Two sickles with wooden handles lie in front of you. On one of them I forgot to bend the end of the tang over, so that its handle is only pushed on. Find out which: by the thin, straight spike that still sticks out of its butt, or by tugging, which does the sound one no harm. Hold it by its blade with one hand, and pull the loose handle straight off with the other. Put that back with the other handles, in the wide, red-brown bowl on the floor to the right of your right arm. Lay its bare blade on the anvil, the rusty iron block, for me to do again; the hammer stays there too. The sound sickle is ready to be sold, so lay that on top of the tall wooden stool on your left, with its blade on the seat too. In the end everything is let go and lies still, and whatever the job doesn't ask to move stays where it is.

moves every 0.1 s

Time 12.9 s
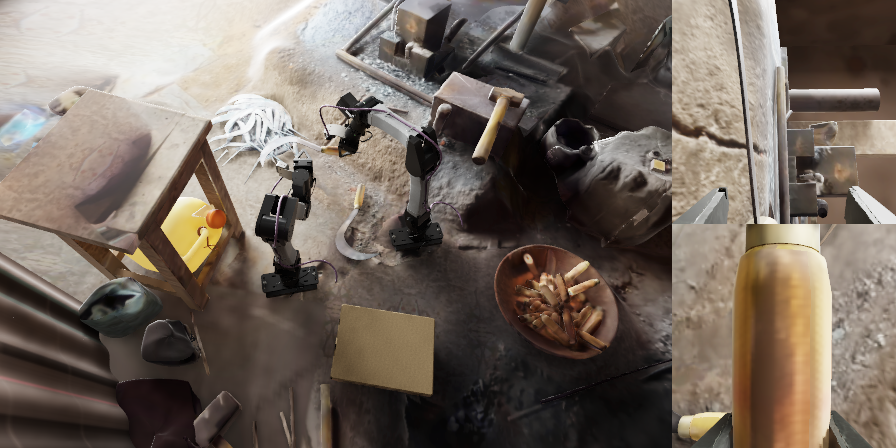C559 R508774491463593506515499599031 L473770485498500600501400500046

R497499499 L499514496
R498503498 L499514496
R498503498 L500515496
R499503499 L500515496
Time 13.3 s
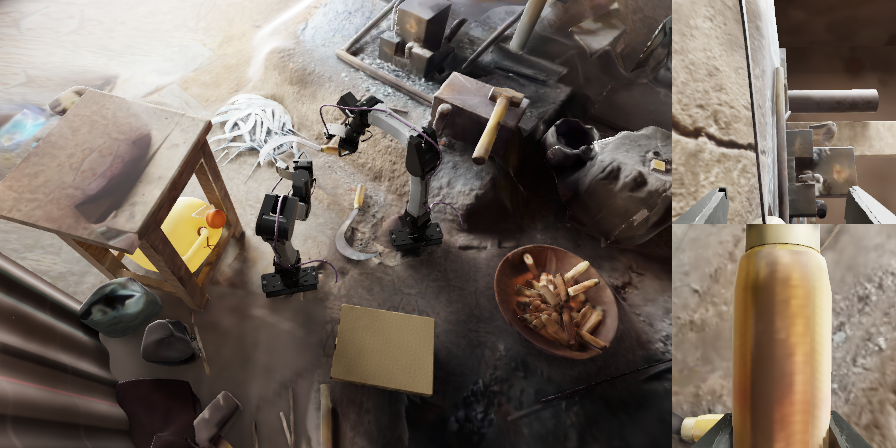C559 R507773491463593506515500599031 L473771484497501600501400501046

R499503500 L500513496
R500503501 L500507497
R500503500 L499502499
R500503500
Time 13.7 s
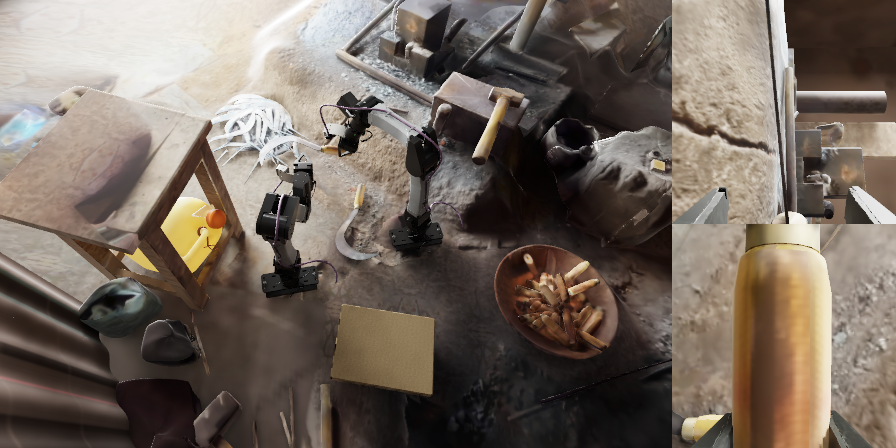C559 R507773491462592505515500599031 L473773484497502600500400502046

R500503500
R500503501
R500503501
R500503500
R500503500
R500502500
R500502500
R500503500
R500502500
R500502500
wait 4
R500501500501500501490 L500500504
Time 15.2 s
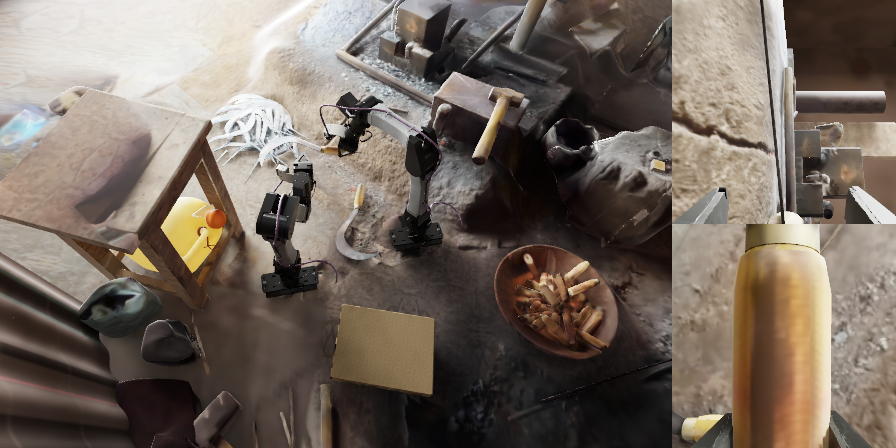C559 R507774491463593505515500599031 L473773484497502600500400502046

L500500509
R499499501505500502490 L500499519
R498495502508500504490 L500494529
R498493503511500505490 L500488536504500499500
